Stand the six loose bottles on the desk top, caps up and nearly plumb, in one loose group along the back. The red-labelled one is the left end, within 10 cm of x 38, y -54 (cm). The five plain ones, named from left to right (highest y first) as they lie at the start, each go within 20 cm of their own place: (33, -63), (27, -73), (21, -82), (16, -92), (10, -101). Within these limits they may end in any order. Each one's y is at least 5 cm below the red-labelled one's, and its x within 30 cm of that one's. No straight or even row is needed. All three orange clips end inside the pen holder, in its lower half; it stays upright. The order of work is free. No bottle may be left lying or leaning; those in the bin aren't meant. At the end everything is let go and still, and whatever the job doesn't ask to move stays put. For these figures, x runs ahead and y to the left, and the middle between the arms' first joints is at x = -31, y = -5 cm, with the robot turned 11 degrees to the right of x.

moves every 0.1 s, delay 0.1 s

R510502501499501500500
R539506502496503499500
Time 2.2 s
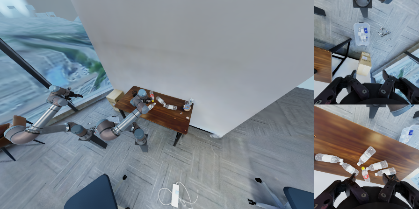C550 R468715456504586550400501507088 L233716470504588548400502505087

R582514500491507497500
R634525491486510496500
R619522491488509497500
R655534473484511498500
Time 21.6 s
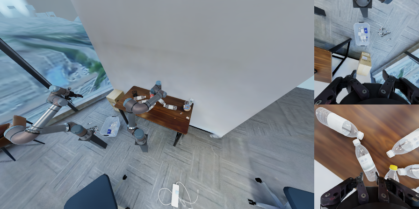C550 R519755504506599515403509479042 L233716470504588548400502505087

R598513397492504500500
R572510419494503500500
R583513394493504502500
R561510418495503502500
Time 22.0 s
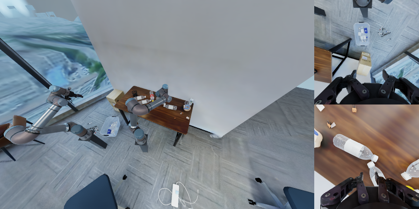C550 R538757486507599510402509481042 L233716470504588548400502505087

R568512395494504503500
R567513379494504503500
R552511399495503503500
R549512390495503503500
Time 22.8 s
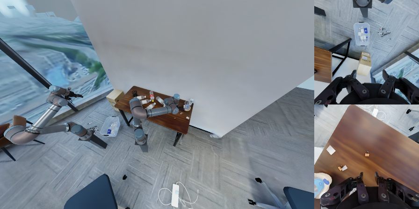C550 R565762436502600502401502486042 L233716470504588548400502505087

R510506450498501503500
R505504471
R502503484
R501502492
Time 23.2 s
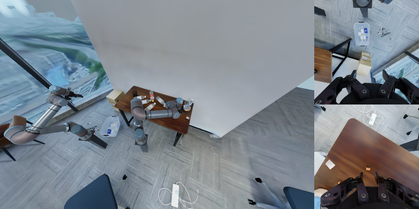C550 R567763424500600500401500487042 L233716470504588548400502505087

R500502496
R500501498
hold
hold
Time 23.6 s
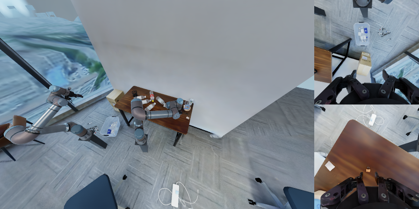C550 R567763423500600500401500487042 L233716470504588548400502505087

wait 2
R500507500500501500500
R500513501500502500500
R501518501500503500500
R501522501500504500500
R501524501500504500500
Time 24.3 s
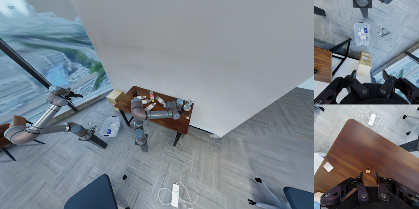C550 R567766423500600500401500488042 L233716470504588548400502505087

R501525501500504500500
R501524501500504500500
R501522501
R500521501
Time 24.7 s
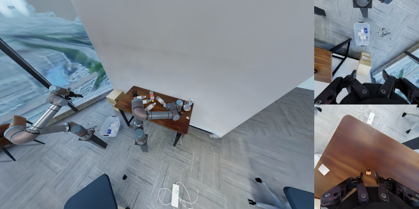C550 R568772423499600500400499492042 L233716470504588548400502505087

R500518501
R500515501
R500512501
R500509501
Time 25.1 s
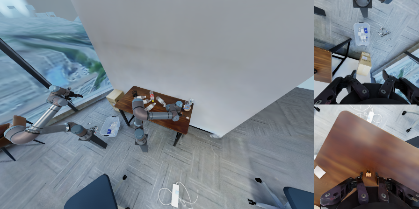C550 R568776423499600500400499493042 L233716470504588548400502505087

R500507501
R501505501
R501503501500500500460
R501502501500500500460
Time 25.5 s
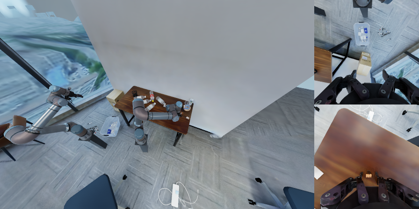C550 R568778423499600500400499493042 L233716470504588548400502505087

R500501501500500500460
hold
R500500501500500499473
R500500500500500499483
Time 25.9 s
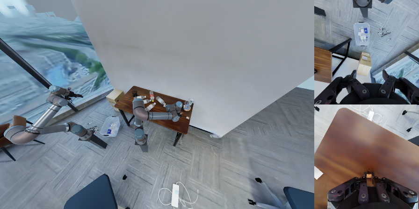C550 R568778423500600500400500493018 L233716470504588548400502505087

R500500500500500500483
R500500500500500500483
hold
hold
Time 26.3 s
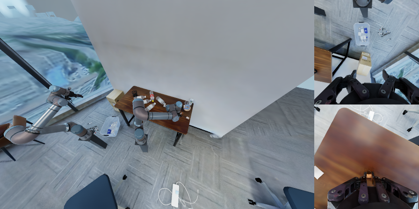C550 R568778424500600500400500493018 L233716470504588548400502505087

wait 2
R499485500
R499470500
R499456506
R498445513
R496440525
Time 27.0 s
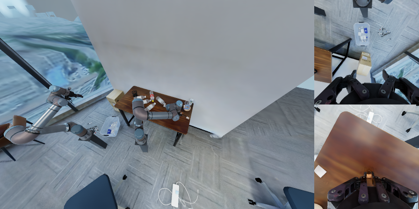C550 R567771424499600500400499493018 L233716470504588548400502505087

R494438535
R492437543
R490437548
R492452538
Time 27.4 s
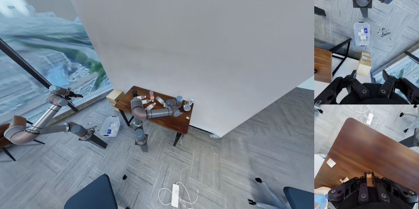C550 R566755434500600500400500493018 L233716470504588548400502505087

R494468527
R497481516
R499490508
R500495503
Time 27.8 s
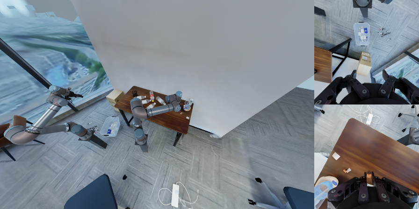C550 R564748440500600500400500493018 L233716470504588548400502505087

hold
R501502498
R501504497
R501504497
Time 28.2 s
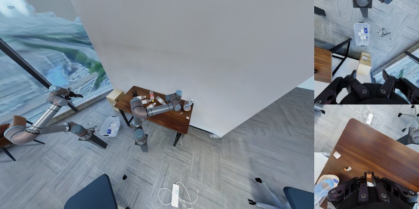C550 R564748440500600500400500493018 L233716470504588548400502505087

R500504497
R500503498
hold
hold
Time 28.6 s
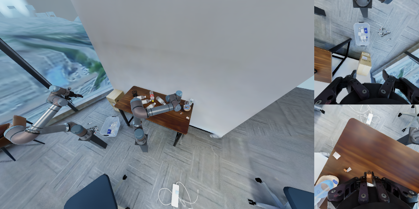C550 R565749439500600500400500493018 L233716470504588548400502505087

hold
R500498501
R500498501
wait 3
R498499506500498500490
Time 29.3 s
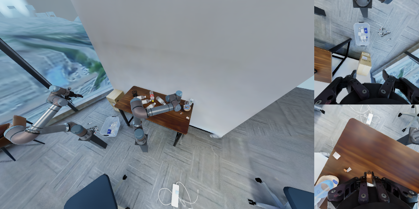C550 R565749440500600500400500493018 L233716470504588548400502505087

R491499523501493501490
R480499550502485502490
R464499582504476503490
R444499614505466505490
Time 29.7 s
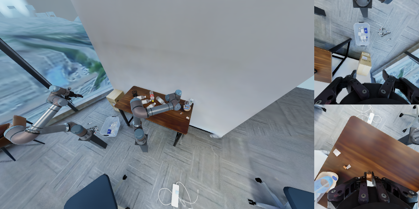C550 R562748447499600501401499485018 L233716470504588548400502505087

R450499597505471504490
R430499616505464505490
R444500586504473504490
R418500608505465505490
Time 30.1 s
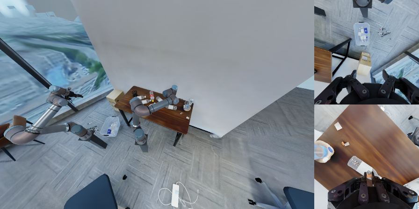C550 R548747473495600504409497459018 L233716470504588548400502505087

R434500582504473504490
R402500605505464506490
R421501580504472505490
R385501600505463507490
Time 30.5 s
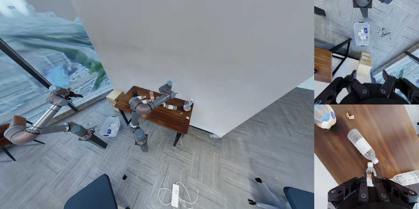C550 R526747498489599506425496434018 L233716470504588548400502505087

R408502575504471505490
R370502590504462507490
R397502567503470505490
R360503577504462507490
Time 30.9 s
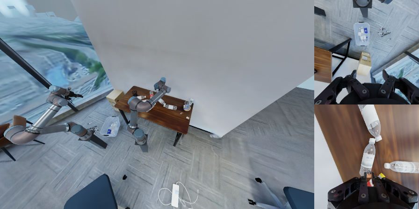C550 R503746516483598506443495418018 L233716470504588548400502505087

R390503556503471505490
R355504561504463507490
R387504544503472506490
R356504544503465507490
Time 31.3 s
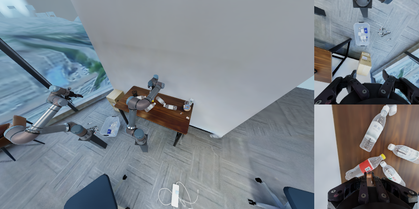C550 R472747531477597503468496405018 L233716470504588548400502505087

R389504531502474506490
R364505529503469507490
R396504519502477505490
R378505516502473506490
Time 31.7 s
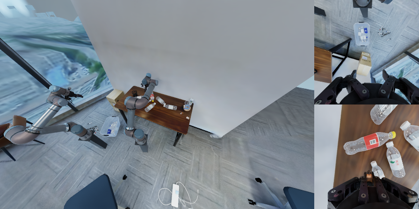C550 R442747538472596499492497400018 L233716470504588548400502505087

R372505510502472506490
R398505506502477505490
R404505502502479505490
R427505500501484504490
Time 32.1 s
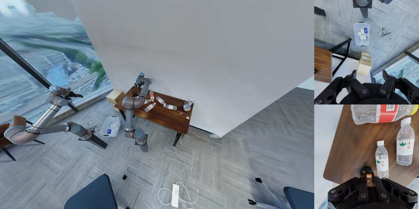C550 R413748541468595494515499401018 L233716470504588548400502505087

R450504499501489503490
R469503499500493501490
R484503499500496501490
R492503500
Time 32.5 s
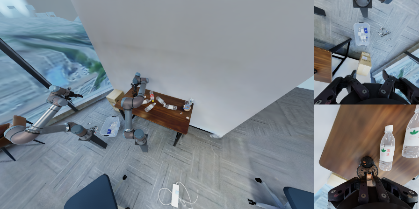C550 R404748540467594493522500402018 L233716470504588548400502505087

R497503500
R499503500
R500502500
hold
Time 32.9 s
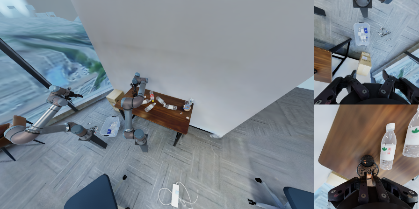C550 R403748540466594492523500403018 L233716470504588548400502505087

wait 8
R498505501
R496511502
R495517502
R493521502
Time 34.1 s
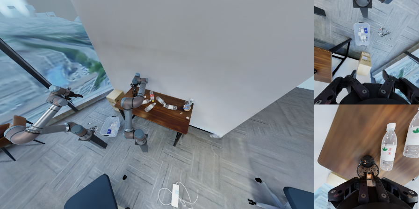C550 R403750540466594492522500403018 L233716470504588548400502505087

R494518502
R493518501
R493519500
R492521499
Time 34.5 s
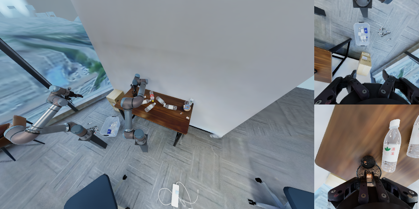C550 R401754541466594492522500403018 L233716470504588548400502505087

R491522498
R491523498
R492519498
R493514498
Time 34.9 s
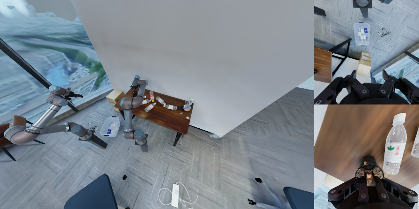C550 R399760541466594492522500403018 L233716470504588548400502505087

R495510498
R496505499500500500514
R497502499500500500514
R498500499500500500514
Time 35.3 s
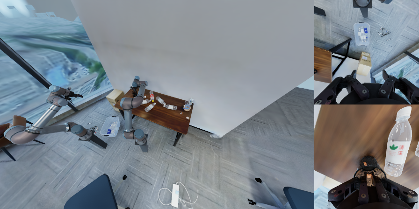C550 R399763540466594492522500403021 L233716470504588548400502505087

R498499499500500500514
R499499499500500500508
hold
hold
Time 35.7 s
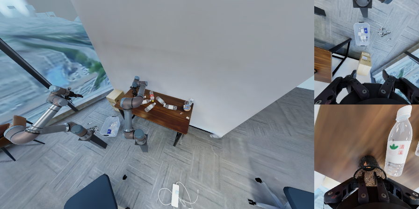C550 R398763540466594492522499403032 L233716470504588548400502505087

hold
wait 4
R504488501
R509476502
R509463503
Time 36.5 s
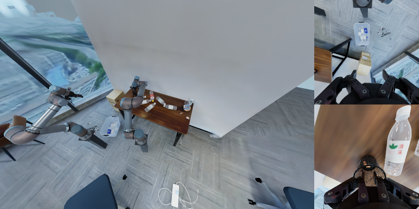C550 R399760540466594492522499403032 L233716470504588548400502505087

R508454503
R509455503500500500511
R510460503500500500511
R509472502500500500511
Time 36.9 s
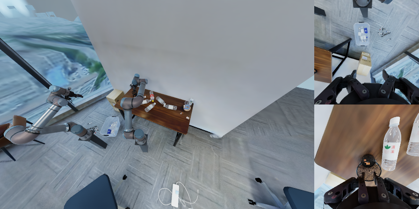C550 R400750540466594492522500403032 L233716470504588548400502505087

R507482502500500500511
R504491501
R503497501
R502500501
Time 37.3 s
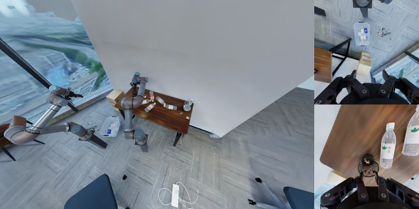C550 R402746541466594492522500403042 L233716470504588548400502505087

R502501501
R501501501
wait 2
R504501501
R515502503502499499500
R532503507503498499500
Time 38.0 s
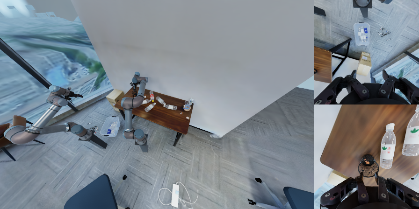C550 R403746541467594492523500403042 L233716470504588548400502505087

R554504510506497499500
R578505512508496498500
R601506511510495497500
R624507509512494496500
